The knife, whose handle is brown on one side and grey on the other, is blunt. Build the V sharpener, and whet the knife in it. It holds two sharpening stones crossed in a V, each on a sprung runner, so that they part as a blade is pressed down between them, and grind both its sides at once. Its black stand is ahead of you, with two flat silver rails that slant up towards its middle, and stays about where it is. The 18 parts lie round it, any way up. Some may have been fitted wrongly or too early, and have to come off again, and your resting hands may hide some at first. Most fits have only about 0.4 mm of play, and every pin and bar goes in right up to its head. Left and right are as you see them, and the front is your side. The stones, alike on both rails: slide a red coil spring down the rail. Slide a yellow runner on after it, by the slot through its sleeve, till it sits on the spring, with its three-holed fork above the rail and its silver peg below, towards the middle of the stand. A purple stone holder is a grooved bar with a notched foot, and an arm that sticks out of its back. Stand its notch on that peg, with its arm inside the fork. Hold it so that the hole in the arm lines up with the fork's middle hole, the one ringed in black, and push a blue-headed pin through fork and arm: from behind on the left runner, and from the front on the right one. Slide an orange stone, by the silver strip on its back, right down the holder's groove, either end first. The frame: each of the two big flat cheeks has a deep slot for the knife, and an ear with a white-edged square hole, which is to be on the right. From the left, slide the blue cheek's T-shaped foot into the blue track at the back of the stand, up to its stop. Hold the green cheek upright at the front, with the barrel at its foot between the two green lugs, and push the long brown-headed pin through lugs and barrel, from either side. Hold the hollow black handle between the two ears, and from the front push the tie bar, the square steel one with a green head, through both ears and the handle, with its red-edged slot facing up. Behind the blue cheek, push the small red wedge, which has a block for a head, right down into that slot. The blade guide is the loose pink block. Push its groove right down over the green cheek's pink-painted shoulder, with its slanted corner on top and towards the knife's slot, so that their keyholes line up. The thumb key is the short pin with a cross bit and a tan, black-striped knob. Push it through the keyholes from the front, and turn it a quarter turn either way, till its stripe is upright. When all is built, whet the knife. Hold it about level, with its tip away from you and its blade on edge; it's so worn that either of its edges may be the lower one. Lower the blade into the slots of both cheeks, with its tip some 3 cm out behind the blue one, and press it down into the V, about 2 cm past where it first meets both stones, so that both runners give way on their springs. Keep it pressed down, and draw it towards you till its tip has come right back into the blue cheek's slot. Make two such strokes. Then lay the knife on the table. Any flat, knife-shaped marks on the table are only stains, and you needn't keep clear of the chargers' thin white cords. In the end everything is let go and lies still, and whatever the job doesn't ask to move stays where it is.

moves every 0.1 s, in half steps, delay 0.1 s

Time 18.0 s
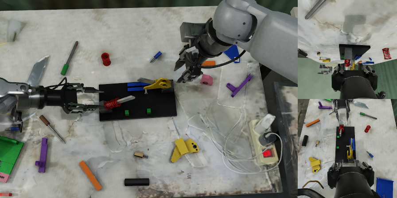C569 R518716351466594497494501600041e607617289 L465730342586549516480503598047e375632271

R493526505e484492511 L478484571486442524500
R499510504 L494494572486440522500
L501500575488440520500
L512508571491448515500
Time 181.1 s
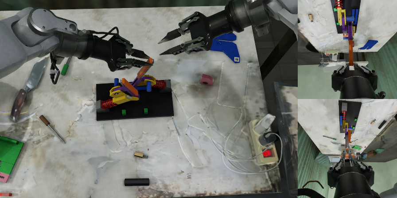C569 R506671349415551492510502401030e614608280 L504686349581558505495497600016e396596284

L500498502
L502502502
L500504500
L500506498
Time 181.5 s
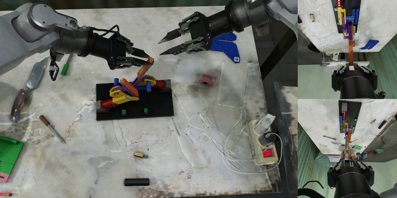C569 R506671349415551492510502401030e614608280 L504685349581559503497499600016e397596284

L500506498
L498506498
L496506497
L496506499
L496508499
L496510501
L496512499
L496512497
L496510497
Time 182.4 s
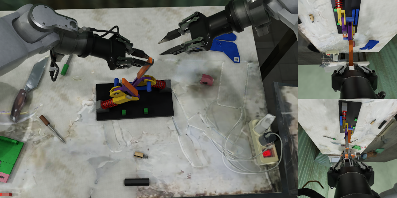C569 R506671349415551492510502401030e614608280 L504686350581558503497498600016e397597285

L496510497
L496510497
L496510497
L496508497
L494508497
L496508497
L496508497
L496508497
L496508497
L496508497
L496508497
L496508497
L498500500
L502494500500500500490
L502494500
L502496500
L502496500
L502496498
L502496498
L502496500
L502496500
L502496500
L502496500
L502496500
L502496500
L502496500
L502496500
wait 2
L498496498
L496494497
L498496498
hold
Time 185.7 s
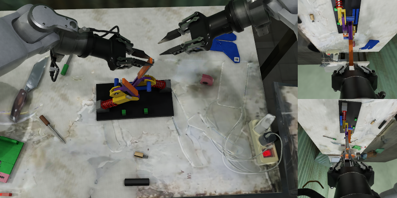C569 R506671349415551492510502401030e614608280 L504685349581558503497498600016e396596285

L500502498
hold
L498502498
L496502497
L494502501
L493502503
L497502506
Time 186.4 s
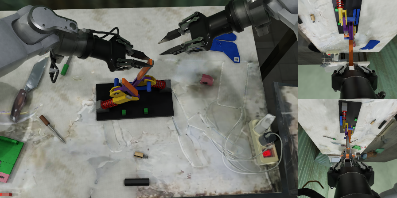C569 R506671349415551492510502401030e614608280 L504686348581558503497498600016e396596284

L497502506
L499504504
L502506500
L500506498
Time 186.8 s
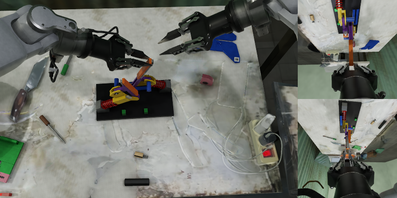C569 R506671349415551492510502401030e614608280 L504686349581558503497498600016e396597284

L498506498
L496510497
L494512499
L494510501
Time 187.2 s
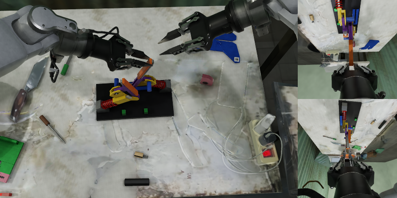C569 R506671349415551492510502401030e614608280 L504686349581558504497498600016e396597284

L494510501
L494510499
L496508499
L498504500
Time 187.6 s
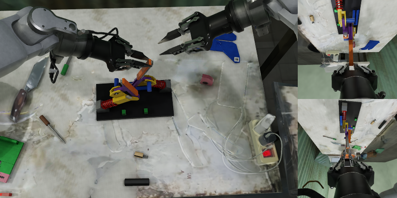C569 R506671349415551492510502401030e614608280 L504687349581558503497498600016e396597285

L498504500
L498504500
L498504500
L498504500
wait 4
L496510499
L492518499500502502490
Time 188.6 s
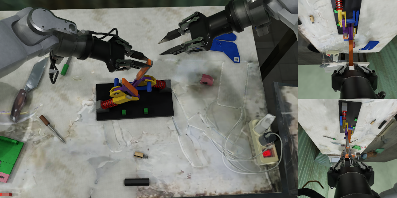C569 R506671349415551492510502401030e614608280 L503688349581558504497498600016e396598285

L490530500
L488534500
L488536500
L488536500
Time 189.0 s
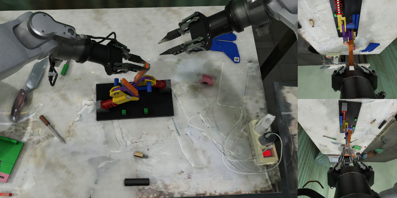C569 R506671349415551492510502401030e614608280 L501693349581559503498498600016e396600286

L488538500
L487538502
L488536500500500502490
L488536500
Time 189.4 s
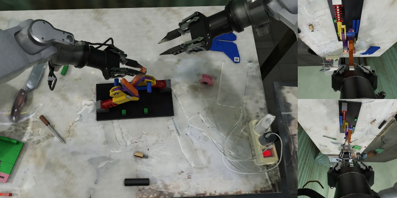C569 R506671349415551492510502401030e614608280 L499700349581559503498498600016e396603287

L492528501
L492524501
L496516499
L498512500
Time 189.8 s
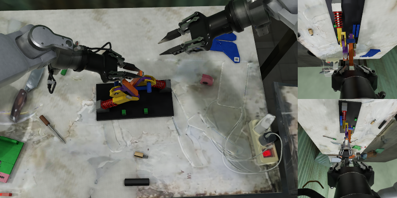C569 R506671349415551492510502401030e614608280 L497705349581559503497498600016e396606288

L500506500
hold
hold
hold
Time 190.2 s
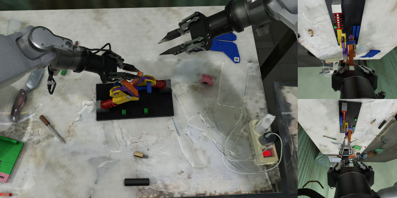C569 R506671349415551492510502401030e614608280 L497706349580559503497498600016e396606288

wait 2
L500500500500502502515
L500500500500502502515
L500500500500500500513
L497498504
L497498504
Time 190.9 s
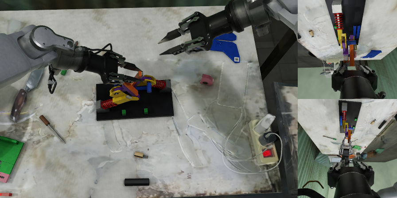C569 R506671349415551492510502401030e614608280 L497706349580560502499498600029e397606289

L497498504
L497498504
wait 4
R488506498503496496500 L490490500
R478512496503494492500 L480484501
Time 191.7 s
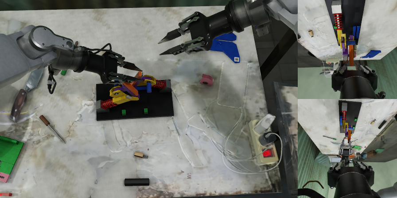C569 R506671349415552492511502401030e613608281 L496706349580560502498498600029e396606288

R448526493504488487500 L461470501500500500470
R429536490505484483500 L449462499500500500470
R409544485506478479500 L426456508497502506481
R407550486506476477500 L411454511494506511500
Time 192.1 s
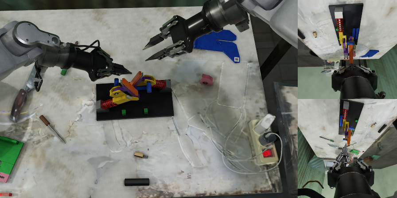C569 R495677347422561486520504402030e605606288 L488701348580560501499500600000e393603285

R418544490505480481500e419502557 L398472539490510523500
R434536493505484485500e431510545 L393496555484516534500
R458522495502490490500 L432530553484516534500
R470512495501492494500 L467558541487512530500
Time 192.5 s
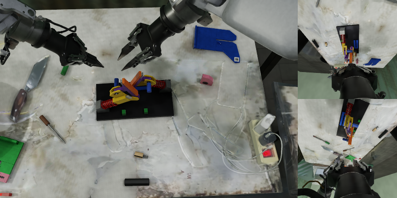C569 R481685345433571479534504406030e590605298 L469697353568572487508511599000e397601287

R489506502 L506568511491508517500
R496504499 L531560499499502506500
L530542491
L522526488
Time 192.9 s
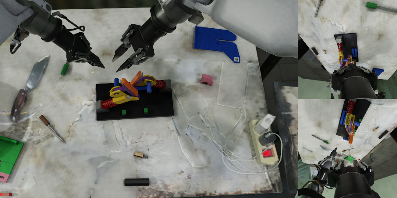C569 R478686345435572477536503407030e586605300 L470709356560578481511516598000e407606295

L511512494
L505504497
hold
hold
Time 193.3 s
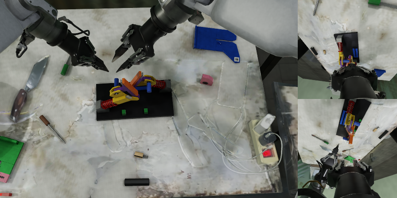C569 R478686345435572477536503407030e586605300 L472711355560578481511516598000e407607296

L507508497
L511514494
L516518491
L516520491
L515520492
